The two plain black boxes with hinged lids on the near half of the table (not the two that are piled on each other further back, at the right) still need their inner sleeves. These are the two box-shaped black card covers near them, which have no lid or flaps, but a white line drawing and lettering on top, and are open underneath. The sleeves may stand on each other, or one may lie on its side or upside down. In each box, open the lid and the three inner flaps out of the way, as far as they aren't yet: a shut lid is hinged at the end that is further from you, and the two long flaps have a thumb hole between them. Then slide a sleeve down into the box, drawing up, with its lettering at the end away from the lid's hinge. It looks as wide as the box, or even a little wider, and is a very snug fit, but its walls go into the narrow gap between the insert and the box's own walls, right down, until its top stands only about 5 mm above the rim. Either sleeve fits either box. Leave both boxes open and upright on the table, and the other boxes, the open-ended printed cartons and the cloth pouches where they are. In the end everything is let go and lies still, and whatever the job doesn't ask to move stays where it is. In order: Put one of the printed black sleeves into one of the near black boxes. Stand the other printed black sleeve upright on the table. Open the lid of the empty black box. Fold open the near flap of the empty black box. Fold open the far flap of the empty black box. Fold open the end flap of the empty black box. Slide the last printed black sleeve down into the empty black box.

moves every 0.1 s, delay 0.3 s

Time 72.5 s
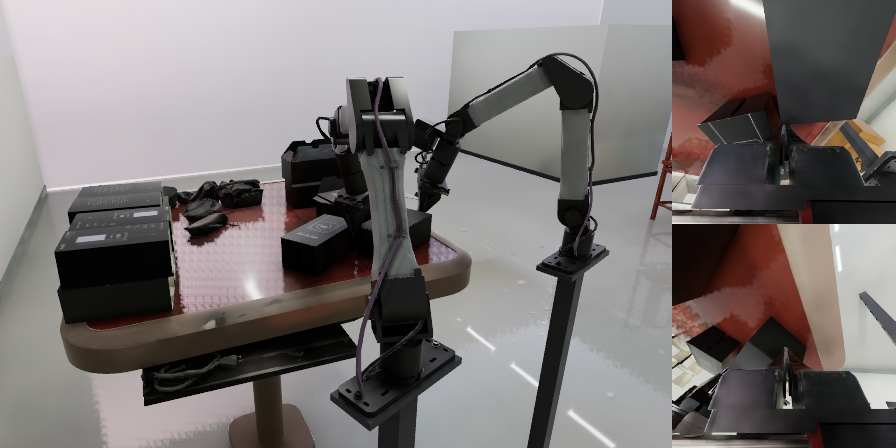C522 R553610534466593515594535497000 L515609502521596518570498429000

R491498502500499503500 L510482508505502498500
R492498502 L510485508505502499500
R493499501 L509485508505502499500
R493499501 L510486508505502499500
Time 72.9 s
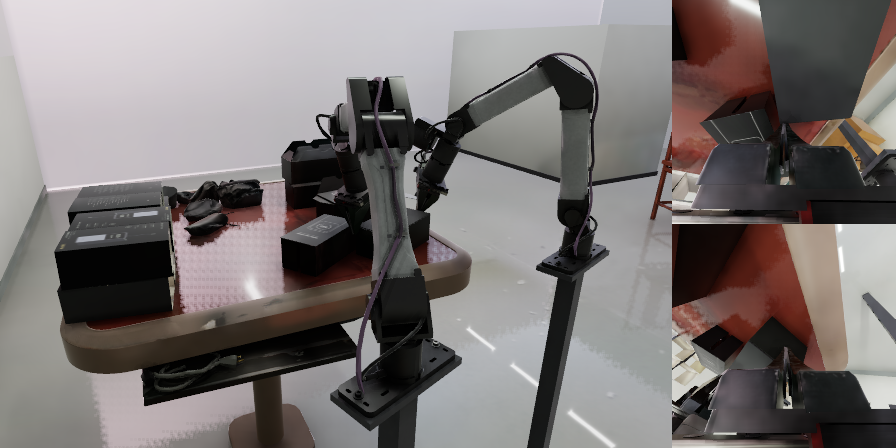C522 R551609535464592515593536497000 L515608502521596518570498429000

R493499502 L510486508505502499500
R494499501 L509487508505502499500
R494499501 L509488507505502499500
R494499501 L508490506504502499500
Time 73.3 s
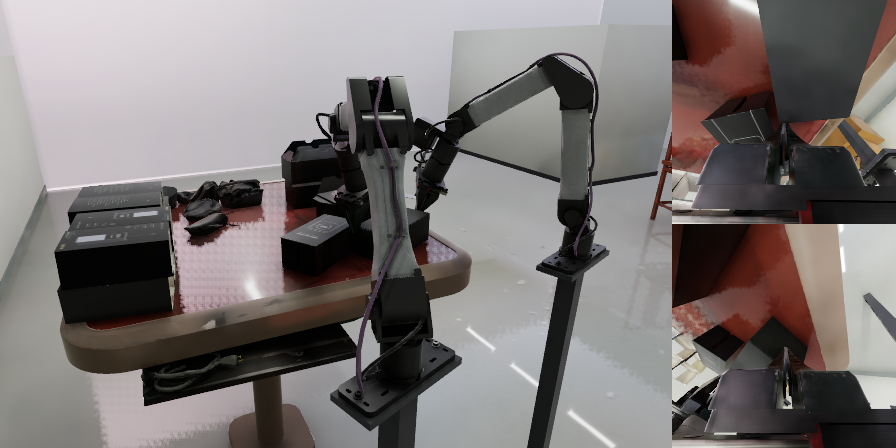C522 R551609535464592515593537497000 L516607502521596518570498429000

R494499501 L508491506504502499500
R494499501 L508491506504502499500
R494499501 L508492505504502499500
R494499501 L507492505504502499500
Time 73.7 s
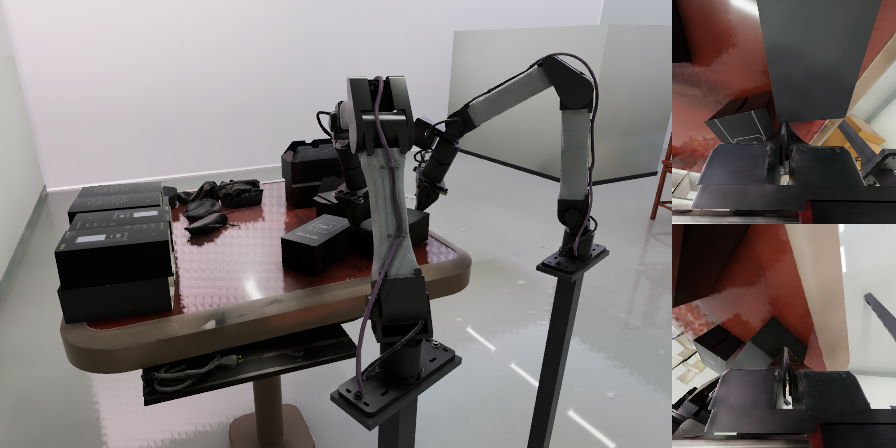C522 R551609535464592515593537497000 L516606503521596519570498428000

R494499501 L507492505504502499500
R494499501 L507492505504502499500
R494499501 L507492505504502499500
R494499501 L507492505504502499500
R494499501 L507492505504501499500
R494499501 L507492505504501499500
R494499501 L507492505504502499500
R494499501 L507492505504502499500
R494498498499499502500 L506495507507500495500
R493497494498498503500 L506497509511499491500
R493497494498498503500 L506498509514498488500
R492497494498498503500 L507498509516497486500
R492496494498498504500 L507498509516496485500
R492496493498498504500 L508498509516496485500
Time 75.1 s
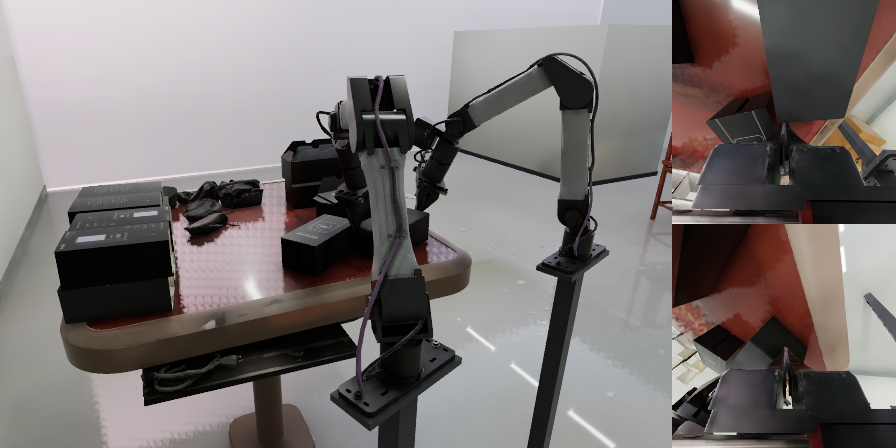C522 R551609535464592515593537497000 L516606503524594522570499429000

R491496493497498504500 L508498509516496485500
R491496493497498504500 L508497509517497485500
R490496493497498504500 L508496509513498488500
R490495492497498504500 L509495509510499491500
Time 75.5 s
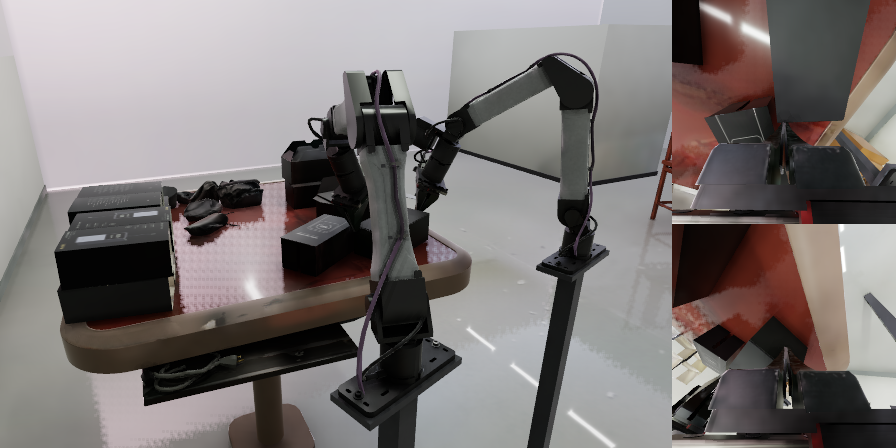C522 R551609535464592515593537497000 L516606504532588534573500432000

R490495492497498505500 L509491509507500494500
R490495492497498505500 L509488509507501495500
R490495492497498505500 L509486509507502495500
R490495492497498505500 L509483508507502495500
